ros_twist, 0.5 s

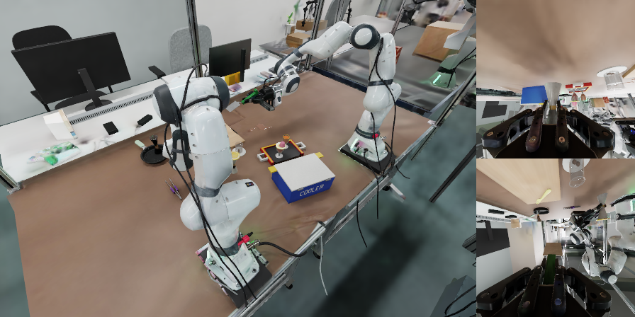R 521 -34 284, 19 98 -1, -98 19 7, 20. L 307 235 108, -49 -76 -42, 83 -55 3, 21. Camera -352 753 964, 55 -46 -70, -64 -77 0

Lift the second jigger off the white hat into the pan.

right_twist: {linear: {x: -0.001, y: 0.000, z: 0.000}, angular: {x: 0.00, y: -0.01, z: 0.01}}
right_gripper: {position: 0.000}
left_twist: {linear: {x: 0.100, y: -0.052, z: 0.052}, angular: {x: -0.03, y: 0.00, z: 0.17}}
left_gripper: {position: 0.000}
